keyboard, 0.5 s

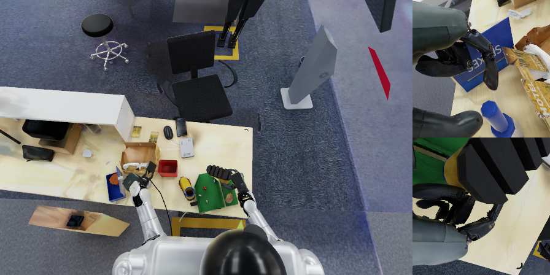R 135 1207 367, -90 30 30, 33 3 94, 56, tips 23 90 131, 2 166 142, -23 94 76, -48 99 82, -69 120 74. L -333 1234 361, 18 96 20, 82 -3 -57, 32, tips 20 -64 80, 10 -140 139, -18 -101 65, -33 -120 76, -54 -128 64. Camera 1357, 2 89 45, 100 -2 0

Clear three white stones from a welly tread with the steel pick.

R> f14 k1 x51 L> z8
